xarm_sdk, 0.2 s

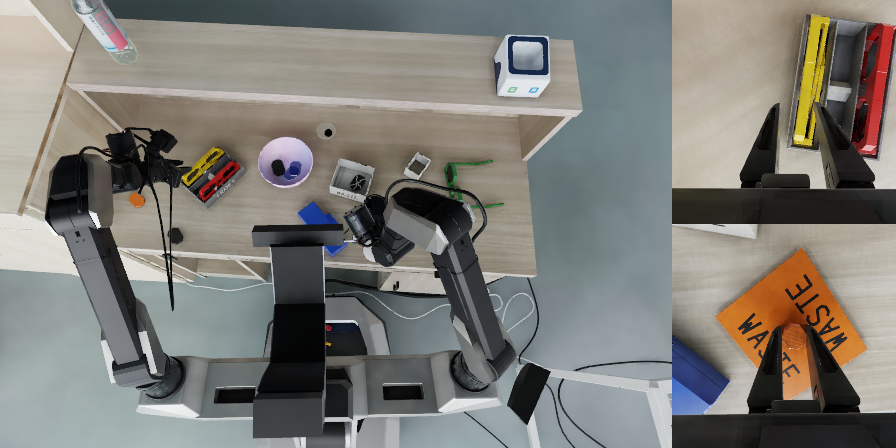R 319 -147 26, 50 -8 -86, -17 -99 -1, 18. L 496 365 79, 52 -36 -77, -55 -83 1, 27. Camera 30 -49 1002, 30 0 -95, -2 -100 -1
right.set_servo_cartesian([319.3, -146.9, 26.1, -179.5, -30.4, -9.8])
right.set_gripper_position(148)
left.set_servo_cartesian([495.9, 364.7, 79.2, 179.1, -39.5, -33.1])
left.set_gripper_position(220)

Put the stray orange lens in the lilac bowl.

right.set_gripper_position(0)
left.set_servo_cartesian([479.9, 394.6, 86.9, 176.2, -35.1, -16.3])
left.set_gripper_position(317)
